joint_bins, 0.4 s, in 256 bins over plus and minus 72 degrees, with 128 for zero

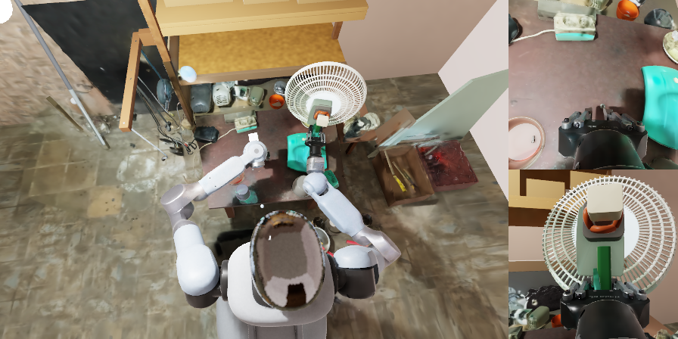R joints -44 54 -5 102 34 1 44, 655 -250 260, 98 -14 10, -14 -99 -1, 34. L joints 0 -68 39 -86 -127 25 -75, 587 -3 76, 40 -14 -91, 5 -98 17, 24. Camera -34 52 1243, 43 -1 -90, -5 -100 -2

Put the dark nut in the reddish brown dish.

128 128 128 128 128 128 128 0 125 120 139 141 131 125 136 67
